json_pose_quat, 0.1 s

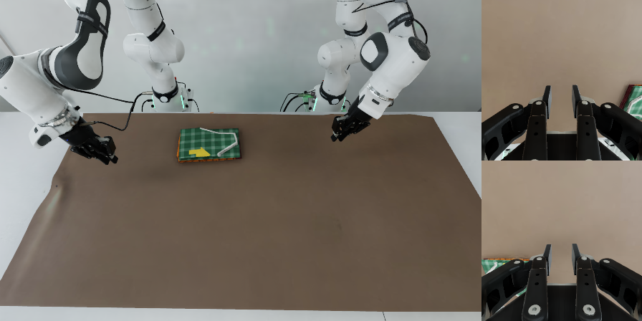R 562 -441 199, 0 31 -95, -7 -95 -31, 28. L 447 288 180, 3 -31 -95, 26 -92 31, 28. Camera 1052 -40 879, -59 0 -81, -1 100 1
{"right": {"position": [0.562, -0.441, 0.199], "rotation": [0.155, -0.987, 0.035, 0.007], "gripper": 0.028}, "left": {"position": [0.447, 0.288, 0.180], "rotation": [0.157, 0.979, 0.131, -0.008], "gripper": 0.028}}

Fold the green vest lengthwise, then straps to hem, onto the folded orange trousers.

{"right": {"position": [0.571, -0.446, 0.185], "rotation": [0.155, -0.987, 0.031, 0.018]}, "left": {"position": [0.446, 0.287, 0.184], "rotation": [0.156, 0.978, 0.137, -0.012]}}
